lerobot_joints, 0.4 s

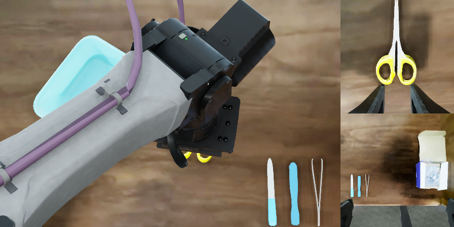R joints 15 75 92 -80 8 13, 275 -260 309, 46 -2 -89, -1 -100 2, 90. L joints -42 128 102 -62 0 -33, 324 21 48, 2 -1 -100, -15 -99 0, 25. Camera 148 -2 700, 30 8 -95, 2 -100 -8
{"right_j1.pos": 14.9, "right_j2.pos": 75.1, "right_j3.pos": 91.9, "right_j4.pos": -80.0, "right_j5.pos": 7.9, "right_j6.pos": 13.1, "right_grip.pos": 100, "left_j1.pos": -42.0, "left_j2.pos": 128.4, "left_j3.pos": 101.6, "left_j4.pos": -62.2, "left_j5.pos": -0.4, "left_j6.pos": -33.3, "left_grip.pos": 28}

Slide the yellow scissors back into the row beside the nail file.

{"right_j1.pos": 14.9, "right_j2.pos": 75.1, "right_j3.pos": 91.9, "right_j4.pos": -80.0, "right_j5.pos": 7.9, "right_j6.pos": 13.1, "right_grip.pos": 100, "left_j1.pos": -42.0, "left_j2.pos": 130.8, "left_j3.pos": 102.1, "left_j4.pos": -62.1, "left_j5.pos": 0.0, "left_j6.pos": -33.3, "left_grip.pos": 28}
